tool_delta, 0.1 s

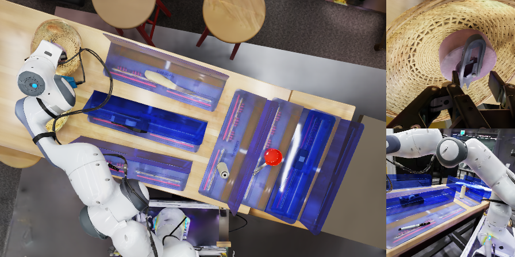R -552 1028 130, -31 88 36, -95 -24 -22, 42. Camera 1101, 0 99 -16, 100 0 0

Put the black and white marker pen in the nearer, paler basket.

R508502437500501497499
